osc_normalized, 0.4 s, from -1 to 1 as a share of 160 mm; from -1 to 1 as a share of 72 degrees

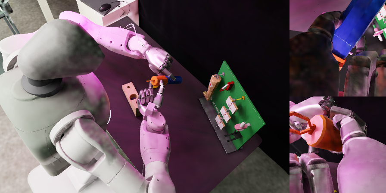R 414 -97 269, 67 46 58, 13 -85 51, 42, tips -52 -71 201, -49 -125 200, -26 -78 97, -6 -81 91, 13 -87 80. L 494 -108 225, 26 -62 -74, 25 -69 68, 35, tips -51 76 194, -52 123 195, -28 80 95, -8 83 91, 11 89 81. Camera -20 -527 1156, 33 39 -86, 77 -64 0

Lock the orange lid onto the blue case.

[0.031, -0.005, -0.015, 0.000, 0.000, 0.000, 1.00, 0.000, 0.000, 0.000, 0.000, 0.000, 0.000, 0.000, 0.000, 0.000, 0.000, 0.000, 0.000, 0.000, 0.000, 0.000, 0.002, 0.002, -0.003, 0.000, 0.000, 0.000, 1.00, 0.000, 0.000, 0.000, 0.000, 0.000, 0.000, 0.000, 0.000, 0.000, 0.000, 0.000, 0.000, 0.000, 0.000, 0.000]
